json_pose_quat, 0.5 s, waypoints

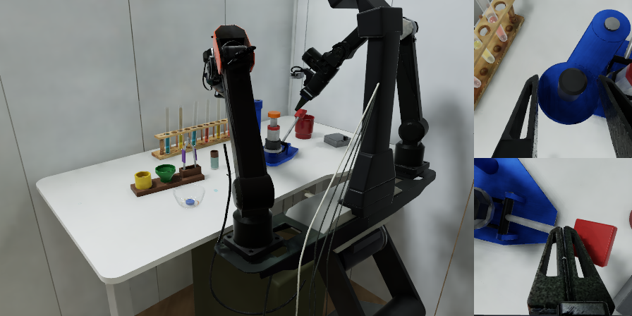R 380 -209 163, 52 23 -82, 41 -91 0, 0. L 443 21 218, 38 -77 -51, -89 -45 0, 44. Camera -496 756 501, 73 -57 -39, -61 -79 0
{"right": {"position": [0.380, -0.209, 0.163], "rotation": [0.063, -0.934, -0.200, -0.290], "gripper": 0.000}, "left": {"position": [0.443, 0.021, 0.218], "rotation": [0.261, 0.739, -0.456, 0.420], "gripper": 0.044}}

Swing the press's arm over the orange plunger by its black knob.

{"right": {"rotation": [0.061, -0.934, -0.198, -0.290]}, "left": {"position": [0.442, 0.018, 0.219], "rotation": [0.262, 0.738, -0.455, 0.424], "gripper": 0.020}}
